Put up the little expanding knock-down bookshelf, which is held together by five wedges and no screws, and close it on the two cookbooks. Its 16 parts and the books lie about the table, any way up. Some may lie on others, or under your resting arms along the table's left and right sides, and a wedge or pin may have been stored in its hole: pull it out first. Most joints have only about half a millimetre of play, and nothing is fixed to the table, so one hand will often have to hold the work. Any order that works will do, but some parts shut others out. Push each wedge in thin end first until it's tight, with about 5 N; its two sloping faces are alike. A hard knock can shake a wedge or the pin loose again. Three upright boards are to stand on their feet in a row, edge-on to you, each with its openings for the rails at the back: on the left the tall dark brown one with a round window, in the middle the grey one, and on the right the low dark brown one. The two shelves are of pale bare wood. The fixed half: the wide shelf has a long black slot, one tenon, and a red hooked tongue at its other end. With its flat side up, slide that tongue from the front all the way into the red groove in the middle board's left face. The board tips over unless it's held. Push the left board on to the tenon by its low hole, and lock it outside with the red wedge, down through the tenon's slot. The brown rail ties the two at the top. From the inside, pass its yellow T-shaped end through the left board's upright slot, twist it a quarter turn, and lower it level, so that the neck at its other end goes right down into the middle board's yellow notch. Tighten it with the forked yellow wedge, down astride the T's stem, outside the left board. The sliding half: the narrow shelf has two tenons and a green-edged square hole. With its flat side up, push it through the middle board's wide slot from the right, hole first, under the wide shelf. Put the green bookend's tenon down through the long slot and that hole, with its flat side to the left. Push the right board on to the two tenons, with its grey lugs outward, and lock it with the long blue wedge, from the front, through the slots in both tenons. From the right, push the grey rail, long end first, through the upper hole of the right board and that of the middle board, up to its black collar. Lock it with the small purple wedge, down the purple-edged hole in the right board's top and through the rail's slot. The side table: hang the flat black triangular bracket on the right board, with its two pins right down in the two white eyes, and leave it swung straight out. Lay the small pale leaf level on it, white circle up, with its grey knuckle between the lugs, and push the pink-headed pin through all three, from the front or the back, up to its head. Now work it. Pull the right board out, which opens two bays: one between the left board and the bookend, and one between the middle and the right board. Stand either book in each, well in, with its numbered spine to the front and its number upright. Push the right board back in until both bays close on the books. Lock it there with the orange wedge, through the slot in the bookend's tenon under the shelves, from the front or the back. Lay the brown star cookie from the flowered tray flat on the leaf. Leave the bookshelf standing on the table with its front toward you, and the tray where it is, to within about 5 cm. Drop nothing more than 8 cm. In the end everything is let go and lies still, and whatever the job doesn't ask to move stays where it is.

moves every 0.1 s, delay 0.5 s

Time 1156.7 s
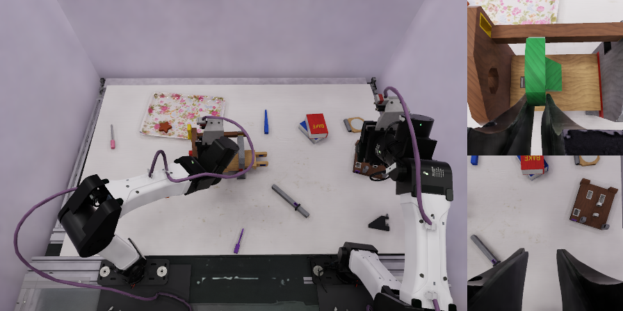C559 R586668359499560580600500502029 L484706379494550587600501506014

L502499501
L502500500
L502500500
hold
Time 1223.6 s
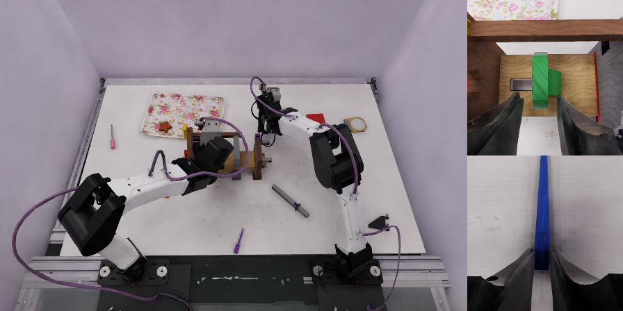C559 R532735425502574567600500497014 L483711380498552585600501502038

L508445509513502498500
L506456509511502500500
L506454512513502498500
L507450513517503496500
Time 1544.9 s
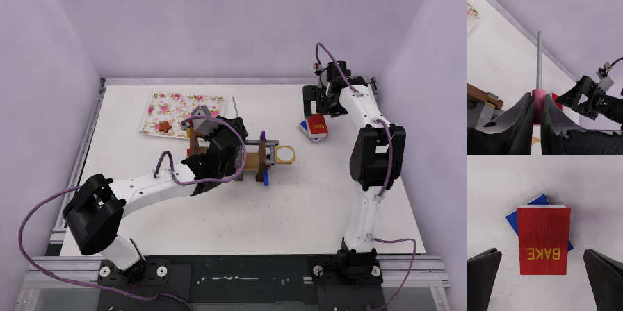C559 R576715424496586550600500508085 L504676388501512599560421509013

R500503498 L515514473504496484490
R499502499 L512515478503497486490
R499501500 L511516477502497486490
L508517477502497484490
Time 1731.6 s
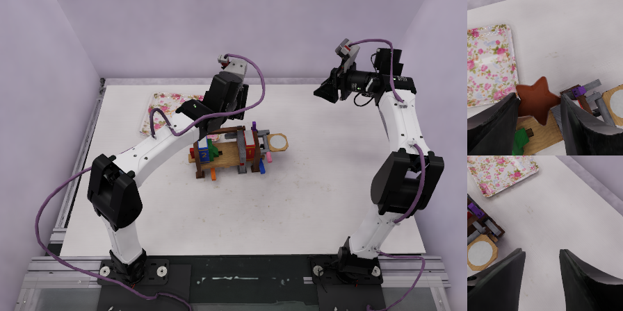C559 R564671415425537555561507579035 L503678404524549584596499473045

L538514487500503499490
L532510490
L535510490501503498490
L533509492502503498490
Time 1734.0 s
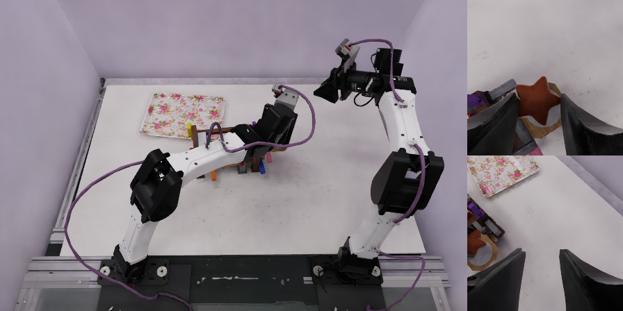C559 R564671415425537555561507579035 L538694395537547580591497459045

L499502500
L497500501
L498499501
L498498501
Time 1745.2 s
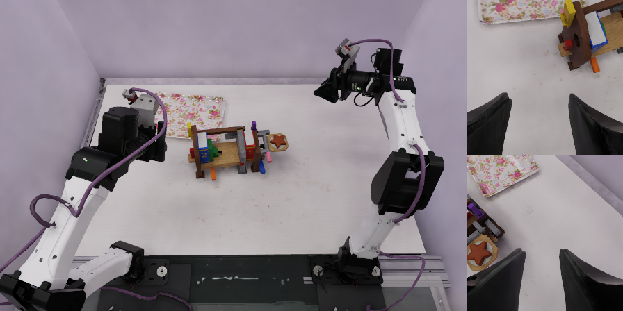C559 R564671415425537555561507579035 L449673364515560579598500481062

hold
hold
hold
hold
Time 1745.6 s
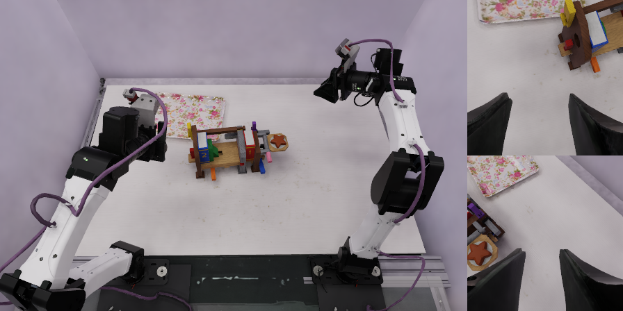C559 R564671415425537555561507579035 L449673364515560579598500481062

done
